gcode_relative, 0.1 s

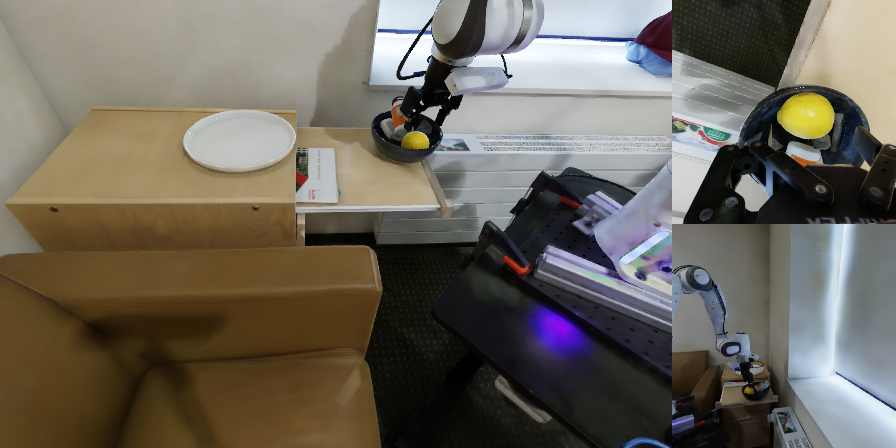R 473 -53 103, 13 -1 -99, 33 94 3, 84. Camera 102 619 503, 48 -51 -71, -68 -73 6

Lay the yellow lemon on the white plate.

G91 G1 X0.6 Y0.3 Z-7.3 A0.0 B0.0 C0.2 S83.7
